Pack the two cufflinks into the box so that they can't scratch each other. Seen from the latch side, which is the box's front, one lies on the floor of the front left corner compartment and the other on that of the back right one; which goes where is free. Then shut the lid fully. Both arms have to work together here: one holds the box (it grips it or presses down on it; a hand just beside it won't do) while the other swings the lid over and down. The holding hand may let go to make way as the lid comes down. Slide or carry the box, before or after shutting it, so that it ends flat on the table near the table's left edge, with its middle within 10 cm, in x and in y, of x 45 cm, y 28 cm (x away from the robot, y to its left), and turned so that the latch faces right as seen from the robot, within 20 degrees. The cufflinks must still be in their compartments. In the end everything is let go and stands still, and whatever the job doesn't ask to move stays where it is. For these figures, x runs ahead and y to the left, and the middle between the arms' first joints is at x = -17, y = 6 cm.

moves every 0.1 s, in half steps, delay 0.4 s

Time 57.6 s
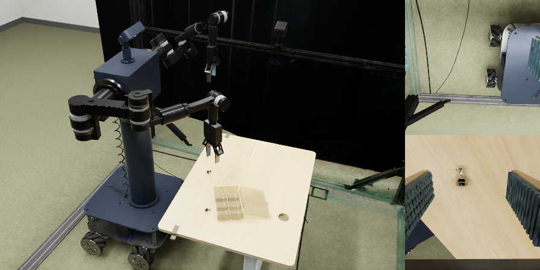C535 R515801626501600500561499421058 L514754753498600498468497405085

R484546497501496502486
R478560497500494500492
R480562497500494500489
R484560497500496500495
R491546499
R496530501
R498514501
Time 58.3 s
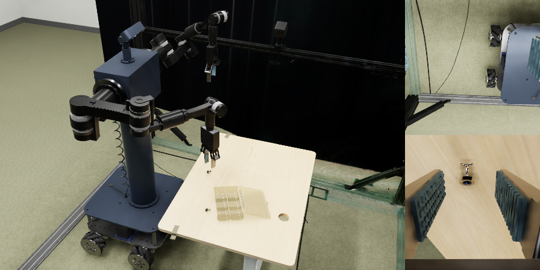C535 R510813626501600500566499424040 L514754753498600498468497405085

R498504501
hold
hold
R501510502
R503518501
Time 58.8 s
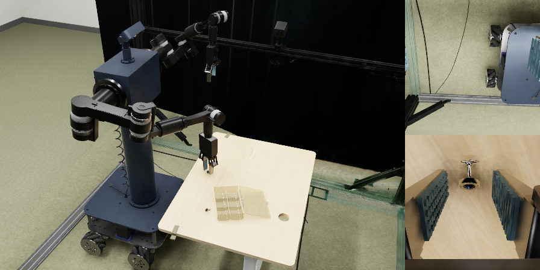C535 R509820625501600500566499425036 L514754753498600498468497405085

R500510500501500502474
R499502503501498502474
R500500500500500500483
R500500500500500500494
R500500500500500500494
R501500502500500500494
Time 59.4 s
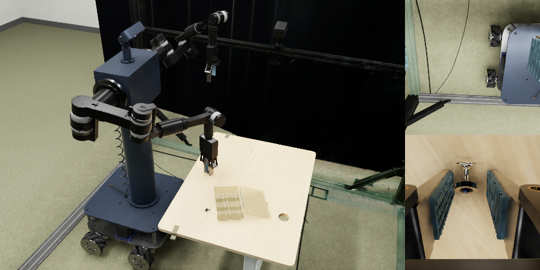C535 R510822625501600500566500425016 L514754753498600498468497405085

R500484500500500500504
R500466500
R504440494
R506418487499502498500
R523434447501512496500
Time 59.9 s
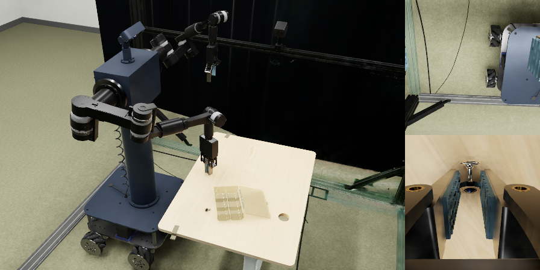C535 R509822626500600500566500425016 L514754753498600498468497405085

R538458412502522495500
R545482395502526495500
R544498393502526495500
R544502393502526495500
R544502393502526493500
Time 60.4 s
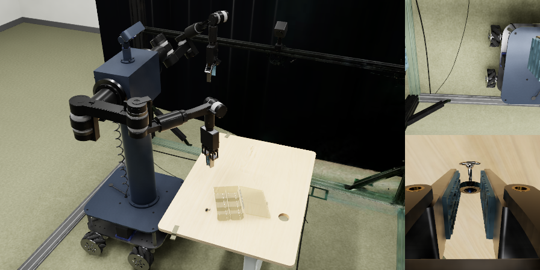C535 R512807618502600500562499421016 L514754753498600498468497405085

R544502393502526493500
R544504393502524495500
R544504393502524495500
R544502393504526494500
R542502398504526494500
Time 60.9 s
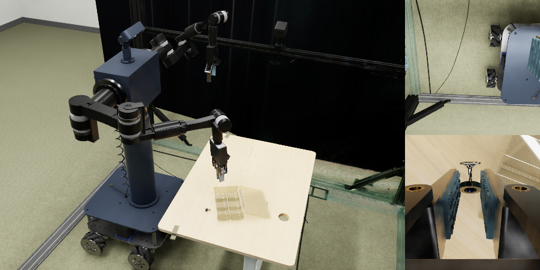C535 R526805587509600501539498408016 L514754753498600498468497405085

R541502400502524495500
R534502422501518496500
R525502440501516496500
R513502470501508497500
R504500494
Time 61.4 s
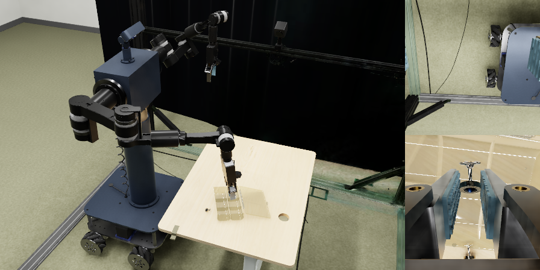C535 R537806557514599501516499401016 L514754753498600498468497405085

R501500502
hold
hold
hold
hold
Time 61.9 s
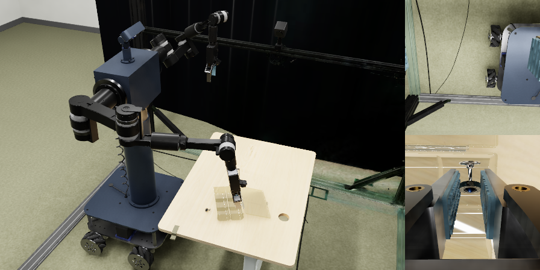C535 R541806550517599501509499400016 L514754753498600498468497405085

R501512502
R499524503
R499540503
R501552502
R499546503
R499536503
R498528501
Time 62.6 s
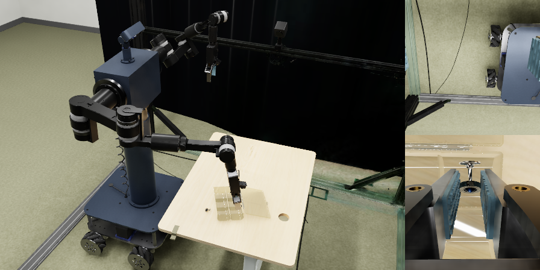C535 R541811551517599501509500400016 L514754753498600498468497405085

R500520500
R500512500500500500514
R500504500500500500509
R500500500500500500506
hold
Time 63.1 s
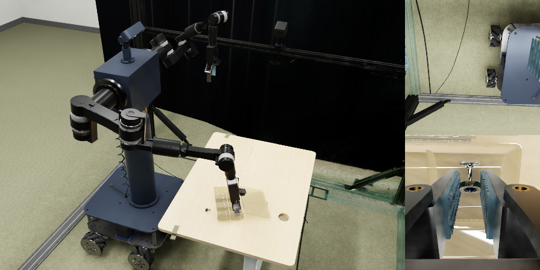C535 R541820551516599501509500400016 L514754753498600498468497405085

hold
hold
hold
hold
hold
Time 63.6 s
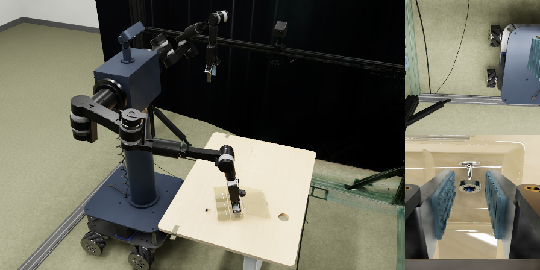C535 R541821551516599501509500400024 L514754753498600498468497405085

hold
R500482500
R500464500
R494434500499498503500
R485412501
R441442513499492509515
R398480518498486513515
R389498517497486516522
R397504514497488514514
R421504511498492511514
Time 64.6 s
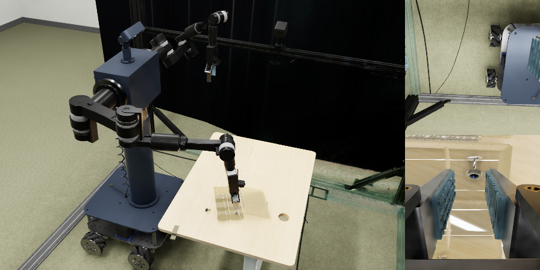C535 R535806553513599501513499401028 L514754753498600498468497405085

R445502507498492507508
R473502501499496504506
R494502500
hold
hold
